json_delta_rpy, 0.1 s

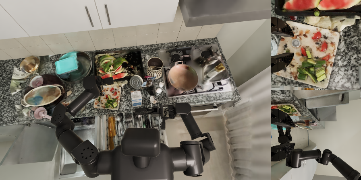R 305 13 183, 3 100 2, 3 -3 100, 44. L 511 292 81, 3 -2 -100, -99 -12 -2, 44. Camera 33 12 1262, 38 0 -93, -3 -100 -2

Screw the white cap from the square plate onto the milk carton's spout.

{"right": {"position": {"x": -0.3, "y": 2.3, "z": 0.3}, "rotation": {"roll": -0.6, "pitch": -0.5, "yaw": 0.6}}, "left": {"position": {"x": 0.4, "y": 0.9, "z": -1.1}, "rotation": {"roll": 0.6, "pitch": 0.6, "yaw": -0.6}, "grip": 0.41}}
